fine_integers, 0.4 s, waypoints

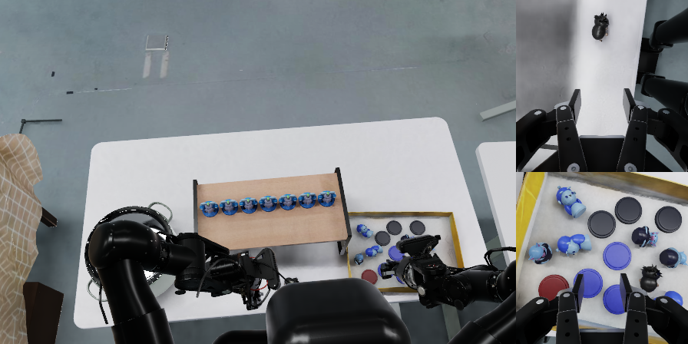R 325 -301 73, 43 3 -90, 20 -98 6, 43. L 254 80 112, 10 -22 -97, -98 -17 -6, 52. Camera 10 48 1278, 44 3 -90, 1 -100 -2
32498,-30119,7319,30308,3336,6832,4284,25448,7997,11220,23032,-19467,3366,5178

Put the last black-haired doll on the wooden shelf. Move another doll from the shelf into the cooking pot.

34061,-37158,5940,30499,-1257,6375,4272,27077,554,5811,19418,-22466,5773,5218
